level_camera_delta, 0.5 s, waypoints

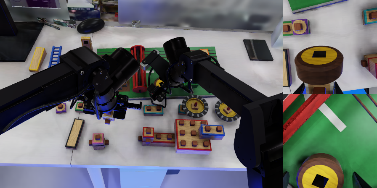R 106 664 507, -21 89 41, 65 -19 73, 73. L -57 567 337, 4 96 27, 99 0 -15, 30. Camera 700, 4 82 57, 100 -5 0

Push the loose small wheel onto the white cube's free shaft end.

R500504500500500500459 L500500501501500500470
